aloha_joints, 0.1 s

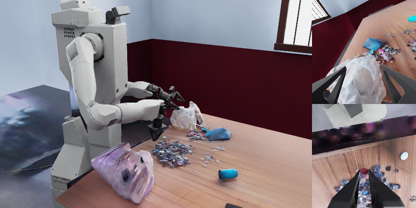R joints -39 -40 76 106 33 1 84, 377 -63 36, -17 3 -99, 43 90 -5, 22. L joints -31 15 -2 -127 -6 26 -1, 447 244 160, 94 -1 -35, -13 -94 -31, 89. Camera 966 -1655 880, -32 88 -34, 94 34 0
[-0.540, 0.268, -0.032, -2.211, -0.106, 0.459, -0.024, 0.99, -0.688, -0.703, 1.330, 1.857, 0.578, 0.013, 1.460, 0.24]

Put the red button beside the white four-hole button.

[-0.540, 0.268, -0.032, -2.211, -0.106, 0.459, -0.024, 0.99, -0.647, -0.662, 1.252, 1.822, 0.533, -0.220, 1.423, 0.18]
